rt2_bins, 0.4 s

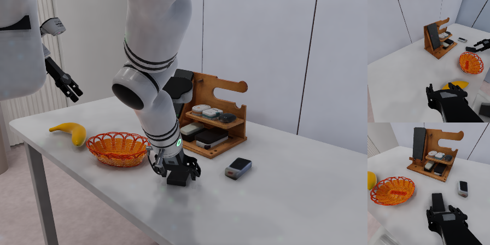R 269 -212 30, 52 29 -80, 50 -87 1, 61. L 293 252 119, 44 -37 -82, -65 -76 0, 61. Camera -152 -612 371, 69 63 -35, 67 -74 0

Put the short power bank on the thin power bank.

0 132 130 123 128 128 128 0 128 128 128 128 128 128 0
